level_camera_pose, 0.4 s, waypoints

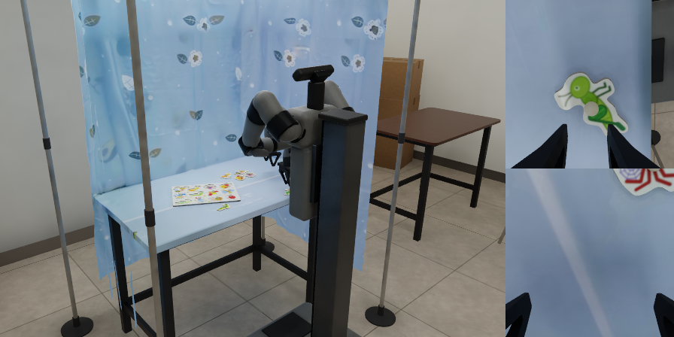R 87 739 2133, 0 100 0, -36 0 93, 88. L 167 773 1926, 0 100 0, 50 0 -86, 28. Camera 820, 0 34 94, 100 0 0
R522685783500600500464500593088 L542693731500600500550500414028

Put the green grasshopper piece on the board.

R522685783500600500464500593090 L542701731500600502550501413029
